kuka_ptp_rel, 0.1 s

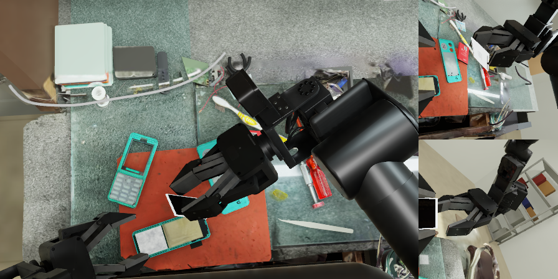R joints -6 -20 30 -103 -10 37 87, 244 31 179, -48 85 -21, 80 33 -51, 39. L joints 49 37 -3 -125 -11 -12 -37, 196 113 139, 36 -81 -46, -93 -25 -27, 53. Camera 157 6 898, 23 -1 -97, -6 -100 0

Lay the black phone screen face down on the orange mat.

R: PTP_REL {A1 -1.12, A2 -0.43, A3 0.05, A4 1.24, A5 -5.36, A6 1.05, A7 -0.39}
R: GRIP(36.0)
L: PTP_REL {A1 1.02, A2 -0.08, A3 1.07, A4 -1.96, A5 -0.24, A6 -1.61, A7 0.88}
L: GRIP(67.1)
